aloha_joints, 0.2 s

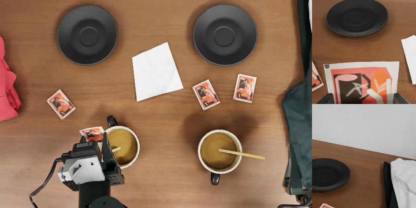R joints 0 2 1 -5 -8 -10, 241 -221 195, 98 15 -9, 16 -97 16, 91. L joints -40 43 13 -7 -44 -26, 246 193 141, 88 16 -44, 17 -99 -2, 43. Camera 265 32 718, 10 7 -99, 1 -100 -6
[-0.705, 0.757, 0.225, -0.129, -0.763, -0.457, 0.47, 0.005, 0.034, 0.026, -0.082, -0.134, -0.174, 1.00]

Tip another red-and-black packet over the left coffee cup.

[-0.404, 0.958, 0.410, -0.193, -0.375, -0.314, 0.31, 0.005, 0.034, 0.026, -0.082, -0.134, -0.174, 1.00]
